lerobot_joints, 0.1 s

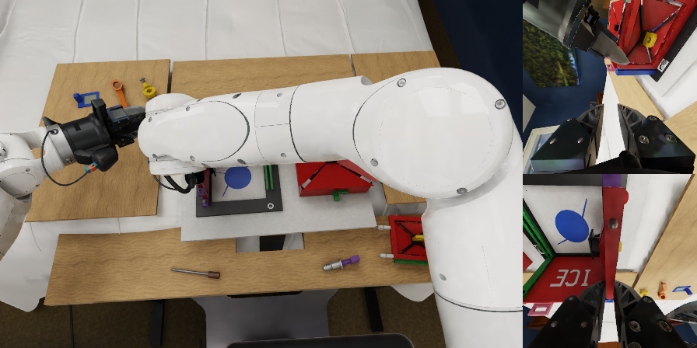R joints 30 -102 -34 -81 4 0 57, 469 150 144, 50 2 -87, -3 100 0, 10. L joints -108 23 111 -88 20 -49 -14, 501 250 183, 54 -80 -26, -16 21 -96, 20. Camera 89 34 735, 44 -2 -90, -4 -100 0
{"right_j1.pos": 30.0, "right_j2.pos": -102.2, "right_j3.pos": -33.9, "right_j4.pos": -81.3, "right_j5.pos": 4.2, "right_j6.pos": 0.3, "right_j7.pos": 56.7, "right_grip.pos": 12, "left_j1.pos": -107.9, "left_j2.pos": 23.5, "left_j3.pos": 111.2, "left_j4.pos": -87.7, "left_j5.pos": 20.4, "left_j6.pos": -49.4, "left_j7.pos": -13.8, "left_grip.pos": 25}

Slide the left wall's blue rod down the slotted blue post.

{"right_j1.pos": 29.1, "right_j2.pos": -101.8, "right_j3.pos": -33.3, "right_j4.pos": -81.4, "right_j5.pos": 3.5, "right_j6.pos": 0.6, "right_j7.pos": 57.2, "right_grip.pos": 0, "left_j1.pos": -107.9, "left_j2.pos": 23.5, "left_j3.pos": 111.2, "left_j4.pos": -87.7, "left_j5.pos": 20.4, "left_j6.pos": -49.4, "left_j7.pos": -13.8, "left_grip.pos": 25}
